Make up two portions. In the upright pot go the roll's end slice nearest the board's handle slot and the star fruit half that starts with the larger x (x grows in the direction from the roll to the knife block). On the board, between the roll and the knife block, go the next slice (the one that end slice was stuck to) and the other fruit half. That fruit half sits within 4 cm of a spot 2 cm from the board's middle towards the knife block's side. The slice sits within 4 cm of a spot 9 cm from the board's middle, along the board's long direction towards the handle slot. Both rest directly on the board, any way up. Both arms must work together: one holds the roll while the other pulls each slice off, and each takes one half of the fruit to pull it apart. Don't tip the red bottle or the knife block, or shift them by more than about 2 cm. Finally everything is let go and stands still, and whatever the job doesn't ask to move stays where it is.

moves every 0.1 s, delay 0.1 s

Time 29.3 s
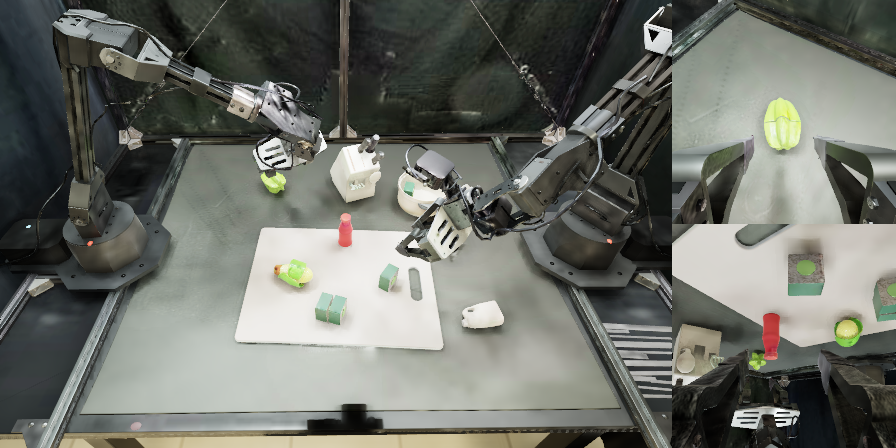C544 R527631369442572538443497418054 L468640433462574556417499444053

R497490488499485501500 L497527507501501503500
R497484485498479502500 L495536507500501505500
R497481483499474503500 L492533509500500504500
R497480481500472504500 L489526511500499503500
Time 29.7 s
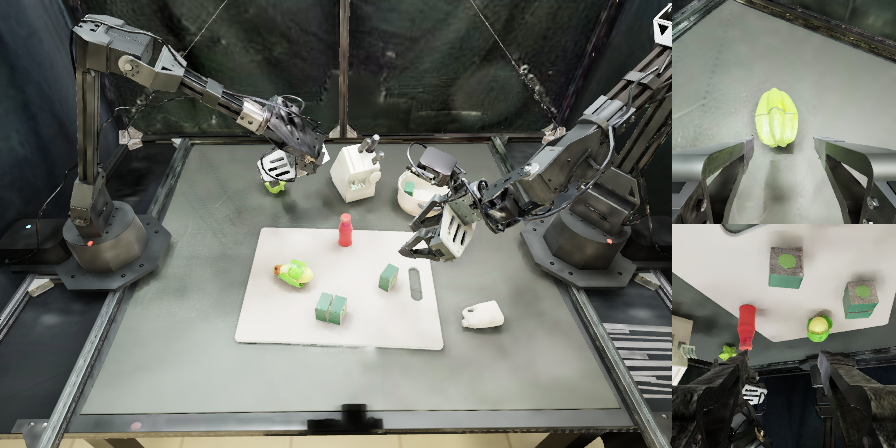C544 R526625362433571521466495406054 L469650435462573556416498446053

R497481483501474505500 L486516513501498501500
R497482484502476506500 L485510515501497500500
R498488489502482505500 L485506514501496501500
R499494493501488503500 L487503513500496500500
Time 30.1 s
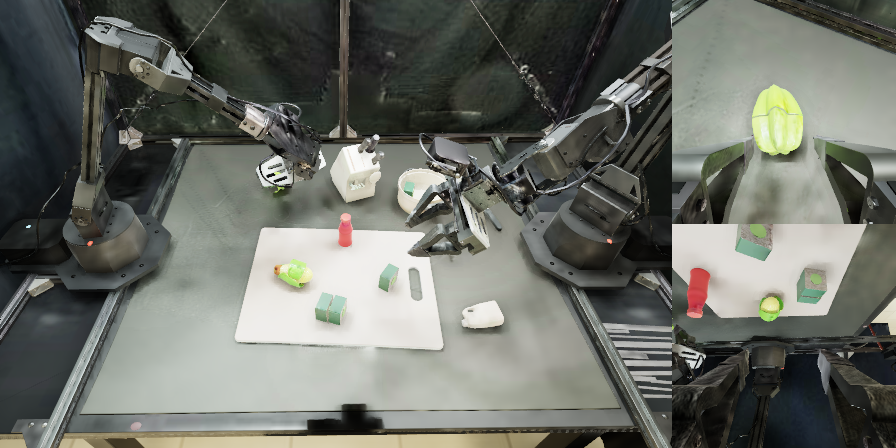C544 R526617355424565500497497400054 L466654439461573556417499444053

R499500498500495501500 L490501508
R499502500 L493500505
R499504502 L495499502501499501460
R499505502 L495499502501499501460
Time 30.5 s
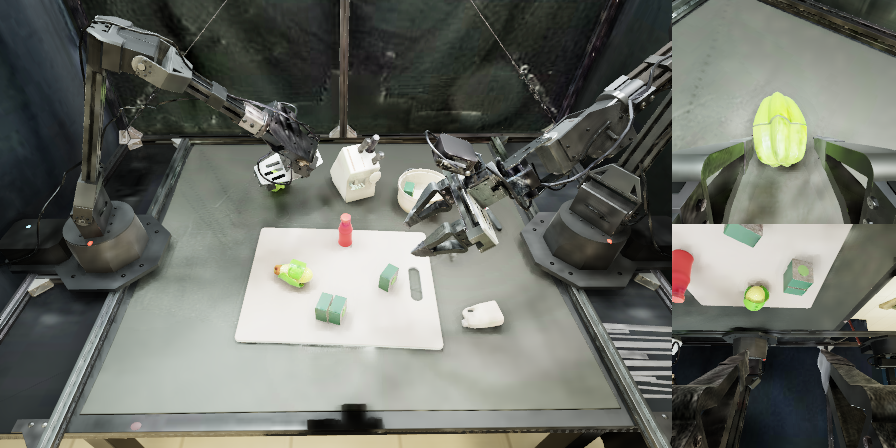C544 R526616354423564497502498400054 L465655440461574555418499443049

R499505502 L495499502501499501460
R500504503 L495499502501499501460
R500505503 L495499502501499501460
R500505503 L495499502
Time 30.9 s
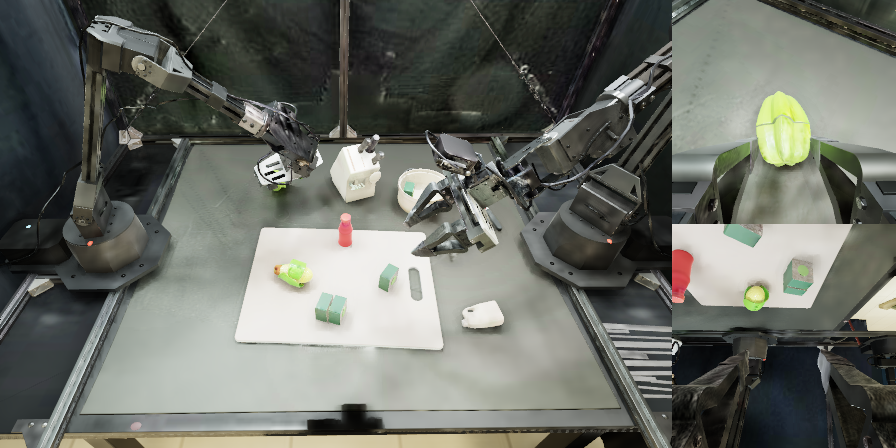C544 R526616354423564497502497400054 L465654441461574555418499443044

R499505502 L495491501
R499505502 L495482501501500502490
R499504502 L500473490498508501490
R499504502 L504469480495516499490
R499504503 L509473466493525498490
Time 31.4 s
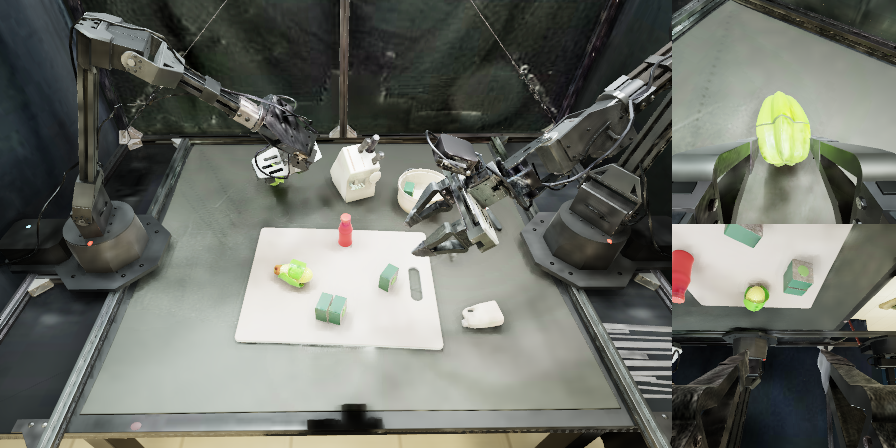C544 R526616354423564497502498400054 L465647438465575556414497450044

R499504502 L511479459492531498490
R499504502 L512483455492534498490
R499504502 L513484455493534498490
R499504502 L514485456494534497490
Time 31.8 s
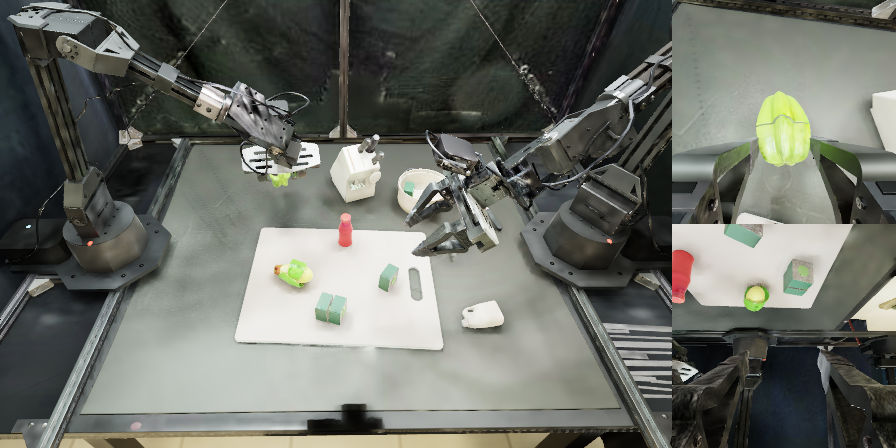C544 R526616354423564497502498400054 L471640422491581558401497488044

R499504502 L516485456495534497490
R499504502 L520485456496534496490
R499504502 L522485455496534496490
R500504501 L525485455498534496490
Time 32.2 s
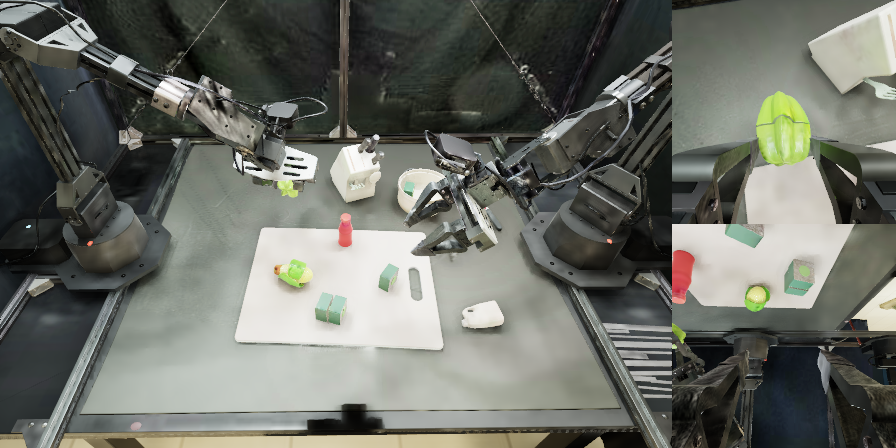C544 R526617354423564497502497400054 L478634406518584551405502531044

R500503500 L527485455499534495490
L530486453500535495490
L531487453501535495490
L535488452502535495490
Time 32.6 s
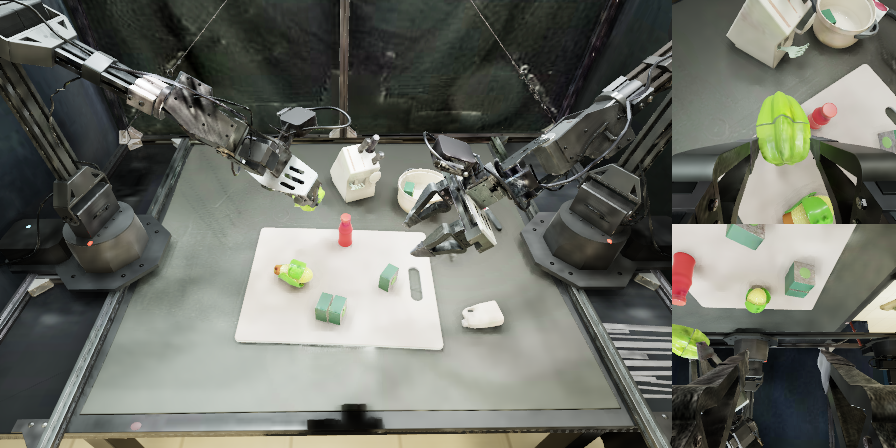C544 R526617354423564497502498400054 L486629392539583539423506564044

L539487450503534494490
L543492448504534494490
L545497446506534494490
L545501447507533494490
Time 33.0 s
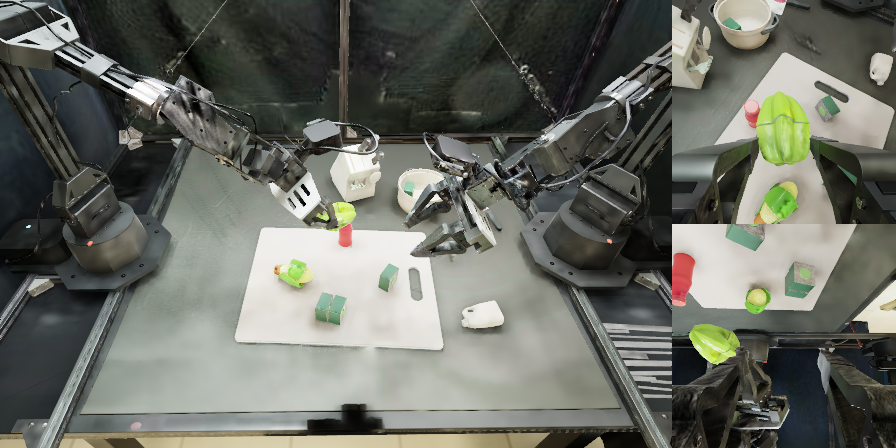C544 R526617354423564497502498400054 L500626372560578520462505593044

L544505448507531494490
L535505460505523495490
L525504470503516496490
L515501484501508498490
